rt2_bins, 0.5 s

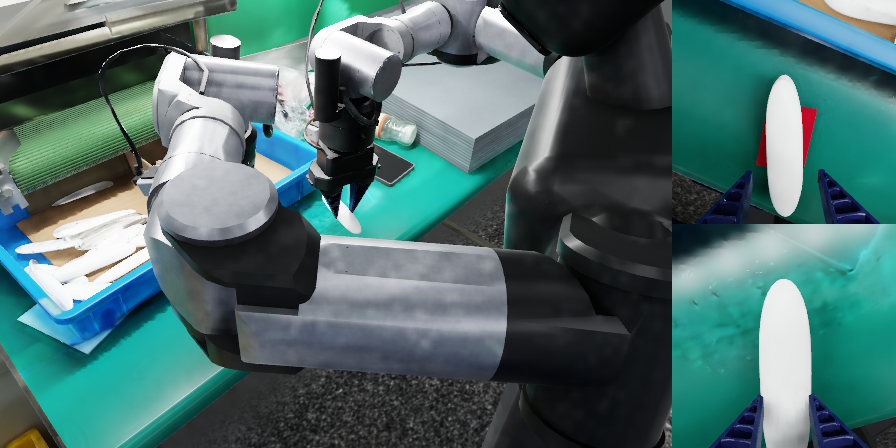R 359 -141 65, 13 -10 -99, -61 -79 0, 30. L 460 86 106, 21 3 -98, 12 -99 0, 44. Camera 88 496 625, 31 -69 -65, -91 -41 0

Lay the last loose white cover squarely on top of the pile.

0 144 167 145 128 128 155 210 126 146 141 80 129 125 146
